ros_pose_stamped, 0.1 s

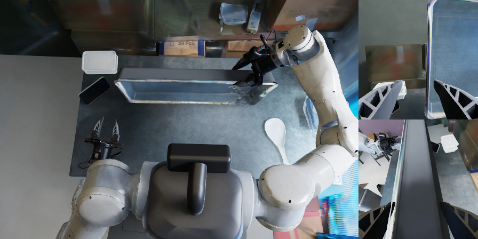R 428 -159 363, -14 71 -69, 98 0 -20, 66. L 300 318 186, 98 -15 10, -15 -99 -2, 48. Camera -45 41 1361, 30 0 -96, 3 -100 1
right_pose: {position: {x: 0.4284, y: -0.1588, z: 0.3627}, orientation: {x: -0.677, y: -0.623, z: -0.203, w: 0.335}}
right_gripper: {position: 0.0655}
left_pose: {position: {x: 0.3000, y: 0.3178, z: 0.1864}, orientation: {x: 0.667, y: -0.059, z: 0.741, w: 0.048}}
left_gripper: {position: 0.0478}

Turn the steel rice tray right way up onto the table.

right_pose: {position: {x: 0.4286, y: -0.1587, z: 0.3628}, orientation: {x: -0.677, y: -0.623, z: -0.203, w: 0.335}}
right_gripper: {position: 0.0265}
left_pose: {position: {x: 0.3008, y: 0.3162, z: 0.1858}, orientation: {x: 0.667, y: -0.060, z: 0.741, w: 0.049}}
left_gripper: {position: 0.0479}
